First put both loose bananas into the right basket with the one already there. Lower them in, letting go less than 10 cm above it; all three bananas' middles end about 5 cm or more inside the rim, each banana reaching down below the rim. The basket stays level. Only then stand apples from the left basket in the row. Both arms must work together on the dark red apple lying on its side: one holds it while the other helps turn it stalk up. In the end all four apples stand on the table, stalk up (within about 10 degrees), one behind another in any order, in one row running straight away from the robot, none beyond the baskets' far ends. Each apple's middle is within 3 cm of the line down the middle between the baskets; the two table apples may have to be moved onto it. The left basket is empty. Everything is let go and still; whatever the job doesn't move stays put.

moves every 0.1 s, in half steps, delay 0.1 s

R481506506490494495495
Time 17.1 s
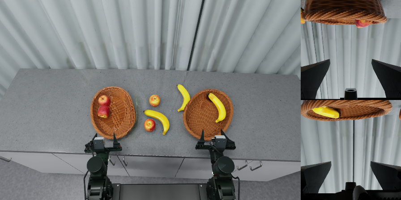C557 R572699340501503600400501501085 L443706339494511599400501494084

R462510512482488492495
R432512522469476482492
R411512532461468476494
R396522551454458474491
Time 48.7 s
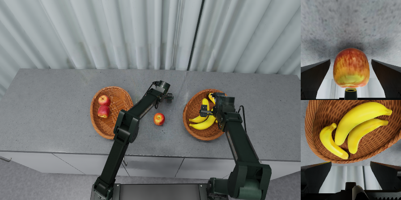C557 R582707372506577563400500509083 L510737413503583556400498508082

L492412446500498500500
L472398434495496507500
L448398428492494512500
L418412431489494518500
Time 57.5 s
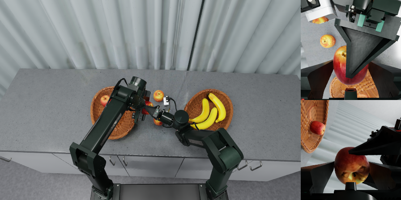C557 R492690366412494547487408464069 L494691365528590532477539411064

R498498504502502499460
R497498503502500499460
R497498503502500499460
hold
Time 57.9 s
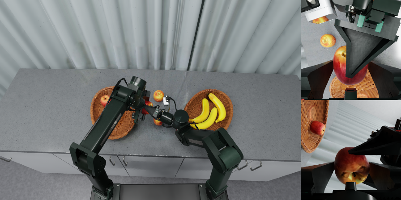C557 R492690366412494547487408464068 L493691365528590533477539411064

hold
R500502500496500490490 L504504499495502488490
R503506500492500478490 L506506498492502478490
R509514498487500464490 L513508497486502462490
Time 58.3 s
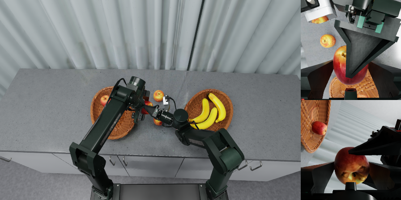C557 R492690366412499547483408465068 L493691365531590531479539410064

R511516498483500453490 L516508497483500453490
R517522498481498442490 L520510496478500442490
R520524496478498435490 L522512494478500435490
R523526493475498429490 L526512493475502429490
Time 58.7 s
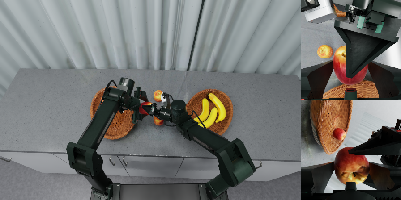C557 R493694366417532545454415475068 L495694365558579522492533406064

R525526492475500426490 L525510492472502426490
R526522493478500429490 L524508495474502427490
R526524493476500430490 L524510495474502427490
R524518495479498439490 L522508494476502436490
